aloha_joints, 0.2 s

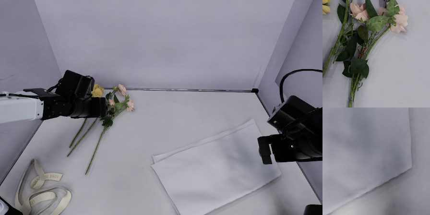R joints 49 55 61 -84 28 43, 168 -330 229, 51 -15 -85, 0 -99 17, 95. L joints -28 84 57 -18 -13 -25, 379 242 181, 73 -12 -68, -4 -99 14, 71. Camera -165 6 660, 76 -1 -65, 1 -100 2
[-0.489, 1.459, 0.988, -0.315, -0.227, -0.429, 0.74, 0.849, 0.956, 1.067, -1.460, 0.497, 0.744, 0.99]

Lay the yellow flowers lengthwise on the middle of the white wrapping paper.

[-0.388, 1.521, 0.976, -0.243, -0.198, -0.327, 0.62, 0.936, 0.900, 1.191, -1.538, 0.491, 0.695, 0.99]
